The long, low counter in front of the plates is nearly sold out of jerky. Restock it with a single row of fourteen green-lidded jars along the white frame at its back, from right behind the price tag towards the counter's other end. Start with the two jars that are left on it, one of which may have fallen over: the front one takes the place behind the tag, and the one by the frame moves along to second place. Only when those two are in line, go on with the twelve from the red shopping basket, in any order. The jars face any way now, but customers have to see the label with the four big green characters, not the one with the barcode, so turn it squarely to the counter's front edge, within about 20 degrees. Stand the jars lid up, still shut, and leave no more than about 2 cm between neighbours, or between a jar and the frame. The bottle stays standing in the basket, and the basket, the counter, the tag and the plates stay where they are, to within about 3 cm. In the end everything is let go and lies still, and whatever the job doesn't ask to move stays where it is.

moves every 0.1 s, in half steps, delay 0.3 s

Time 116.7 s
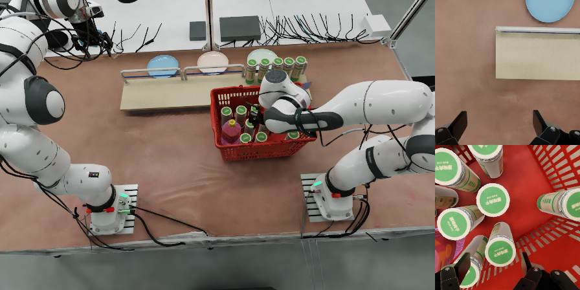C564 R550742384502600499588498453073e632620319 L369693450501600491600500509089e371622339

R499520487501510504500
R497520489501510504500
R497522492501510504500
R496522493501510504500
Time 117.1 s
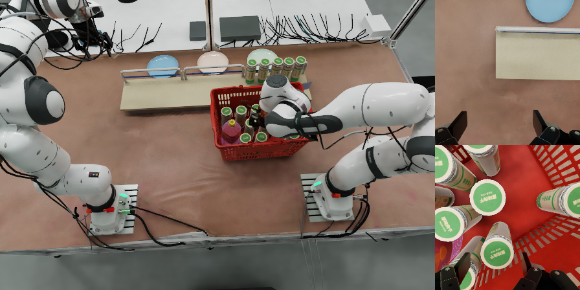C564 R550744383502600500588499452073e632620318 L369693450501600491600500509089e371622339

R496520493501508504500
R493516493500508503500
R492514494500508503500
R492512494500508503500
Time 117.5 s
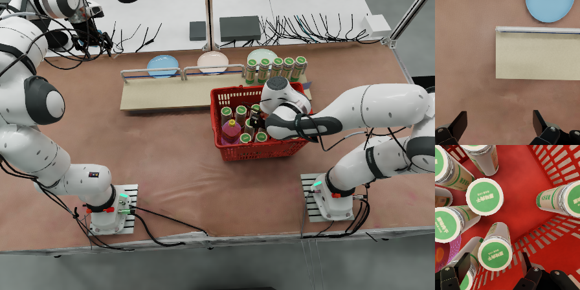C564 R551746382502600501587499451073e632620318 L369693450501600491600500509089e371622339

R493512496500508503500
R494512494500508503500
R497510497
R499506499
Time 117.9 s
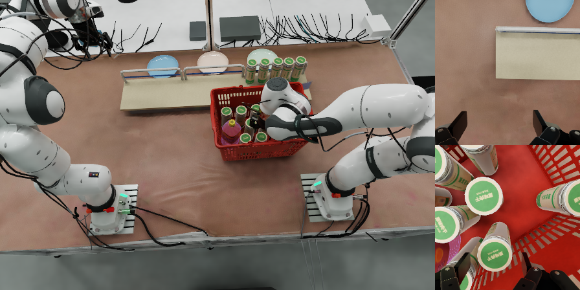C564 R551747382501600501587499450073e632620318 L369693450501600491600500509089e371622339

hold
hold
hold
hold
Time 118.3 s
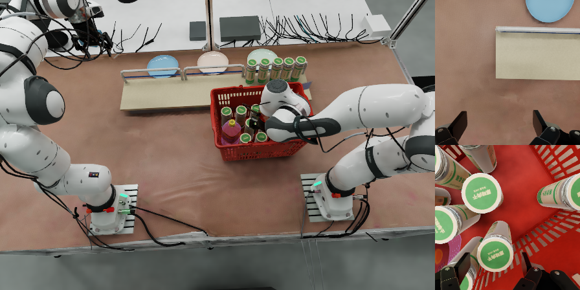C564 R550748382500600501585500447073e631620319 L369693450501600491600500509089e371622339

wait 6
R499506501500498500506
R497516503500498500506
R496528504500498500506
R497538503
R500542503
R501536504
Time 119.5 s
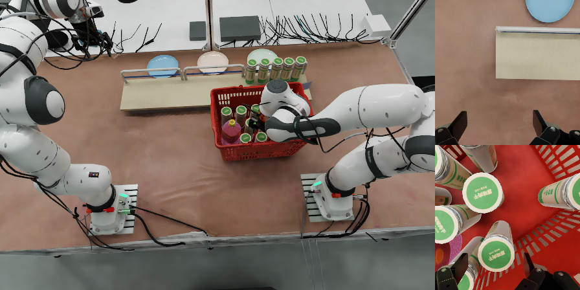C564 R550749382500600501585501448078e631620319 L369693450501600491600500509089e371622339

R503532506
R504528507
R506526506
R507526507
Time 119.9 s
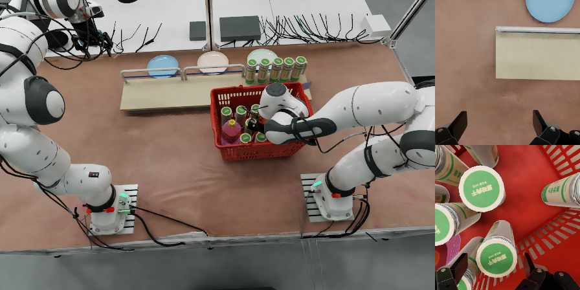C564 R549753381499600501585501448078e628619322 L369693450501600491600500509089e371622339

R508522506
R508518506
R508514506503500497460
R507510507503500497460
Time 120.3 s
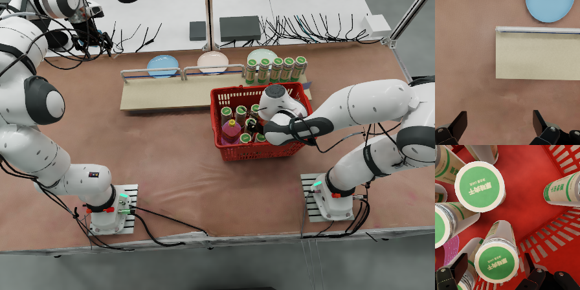C564 R549756381499600500585501448078e627619325 L369693450501600491600500509089e371622339

R508508509503500497460
R508508509501498496460
R510508507501498496460
R510508507501498496460
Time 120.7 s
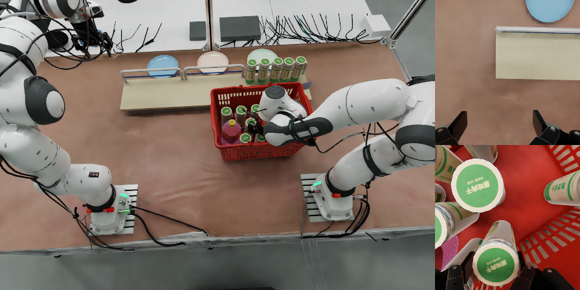C564 R549757381499600500585501447057e626619325 L369693450501600491600500509089e371622339

R508508506501498496460
R508508506
R508508506
R508508506
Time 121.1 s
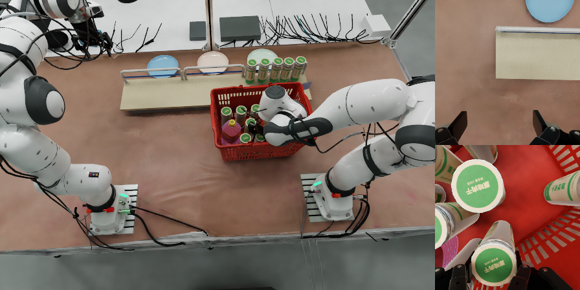C564 R549757381499600500585501447053e626619325 L369693450501600491600500509089e371622339

R508508506
R508508506
R508508506
R508508506
R508508506
R508508506
R508508506
R508508506
R508508506
R508508506
R508508506
R508508506
R508508506
R508508506
R508492506
R508476506
R508442506
R508408506501502496490
R506362509501506499490
R506328509504508501490
R506358506504508501490
R504354501504510504490
R501352499501512504490
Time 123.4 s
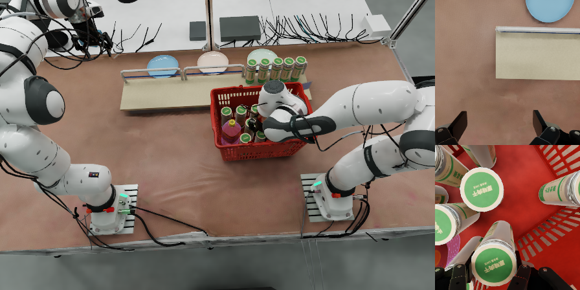C564 R549748382501600499584498446053e629620321 L369693450501600491600500509089e371622339

R489342514499516504490
R477330531499516504490
R464334555499518504490
R457344573497516503490
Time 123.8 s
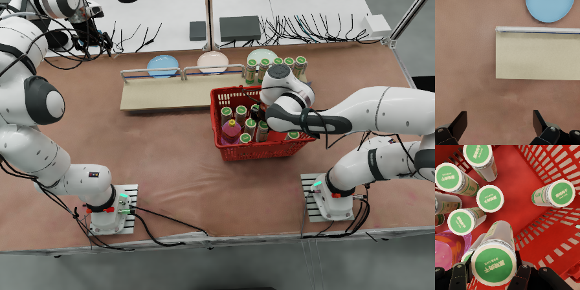C564 R549729383502600502582500442053e636621311 L369693450501600491600500509089e371622339

R449362593497516500490
R440378610496516499490
R439406611494514497490
R442428606493512496490
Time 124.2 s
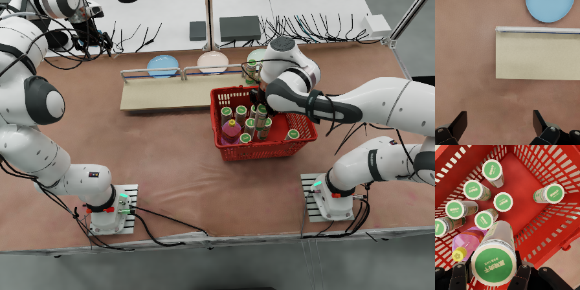C564 R544706390498600503576503435053e636622310 L369693450501600491600500509089e371622339

R446444599493510496490
R460456573494508497490
R461458572496506496490
R464458575499508496490
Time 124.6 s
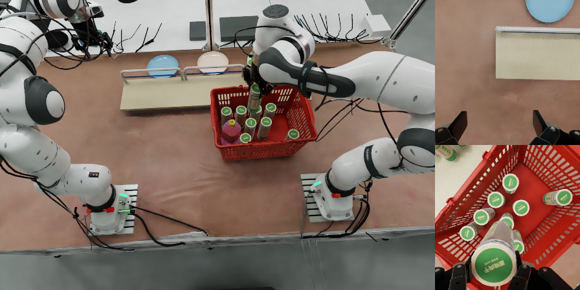C564 R536693404498600503571504430053e629620322 L369693450501600491600500509089e371622339

R461456583499508496490
R469462565499506496490
R467470572497506497490
R467478580499508496490
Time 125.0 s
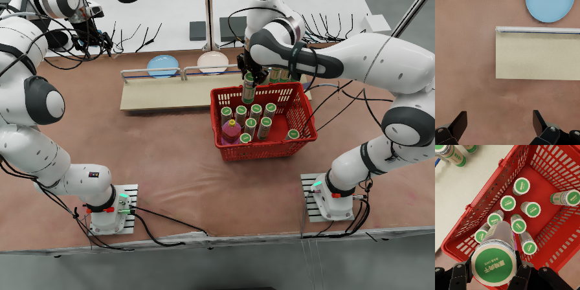C564 R531689415498600502568502426053e623620334 L369693450501600491600500509089e371622339

R464478589500508497490
R470480572500506497490
R470488575497506497490
R473496580497508497490
